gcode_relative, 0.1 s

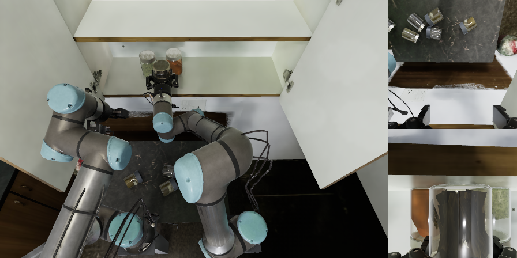R 641 123 782, 100 8 0, -8 100 -1, 79. L 377 299 782, 47 -1 -88, 0 100 -1, 87. Camera -111 -2 1432, 55 -2 -84, -2 -100 1

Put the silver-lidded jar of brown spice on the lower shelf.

T1 G91 G1 X0.0 Y0.0 Z0.0 A0.0 B0.0 C0.0 S87.6
